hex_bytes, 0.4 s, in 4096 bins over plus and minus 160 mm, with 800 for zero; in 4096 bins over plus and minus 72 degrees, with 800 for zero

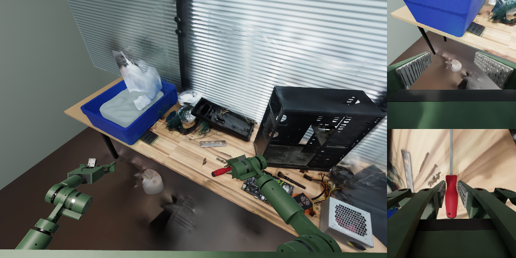R 185 875 534, -17 88 45, 32 48 -82, 27. L -435 772 507, -2 66 75, 100 3 0, 85. Base. Camera 903, 0 72 69, 100 0 0

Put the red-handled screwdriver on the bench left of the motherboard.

8037FB7FF8008008002B0800800800800800800000800800800
